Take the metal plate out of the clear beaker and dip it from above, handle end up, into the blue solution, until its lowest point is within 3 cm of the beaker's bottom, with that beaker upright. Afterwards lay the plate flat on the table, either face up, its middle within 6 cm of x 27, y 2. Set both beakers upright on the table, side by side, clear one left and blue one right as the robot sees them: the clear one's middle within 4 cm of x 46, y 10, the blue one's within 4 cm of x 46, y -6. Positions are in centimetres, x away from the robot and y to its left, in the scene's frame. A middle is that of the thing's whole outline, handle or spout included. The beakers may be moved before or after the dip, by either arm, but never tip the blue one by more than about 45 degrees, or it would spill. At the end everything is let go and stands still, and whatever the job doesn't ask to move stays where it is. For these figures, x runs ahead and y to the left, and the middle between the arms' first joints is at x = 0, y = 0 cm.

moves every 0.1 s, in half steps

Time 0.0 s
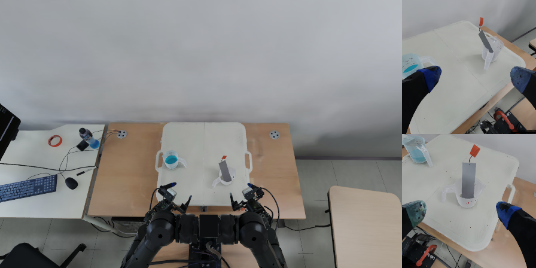C561 R544795334460540582589496546094e567757241 L478787331561530573577497436093e434753245

R492508519496500499500
R485518536491502498500
R477520558491502498489
R475526564491502498489
R475522564491502498493
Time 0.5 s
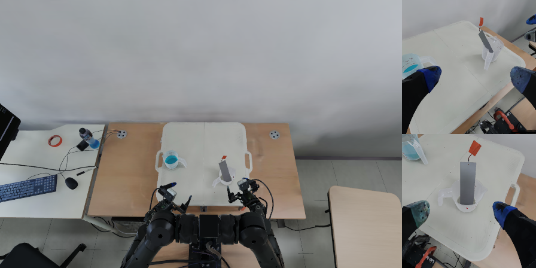C561 R540800343462547579589497545085e566764249 L478787331561530573577497436093e434753245

R476522557490502500492
R478518551493502499493
R481518544494500501495
R486516535494500501500
R489514527494500498500
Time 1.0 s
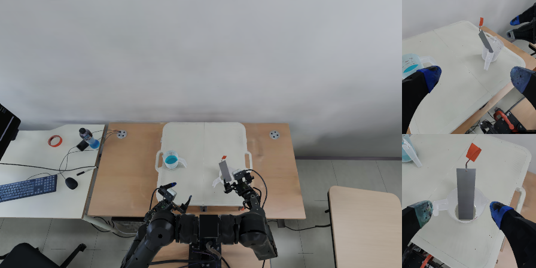C561 R536804355463553576590499544077e563771262 L478787331561530573577497436093e434753245

R492508514
R493508512
R494512511496502499500
R493512512
R493510512
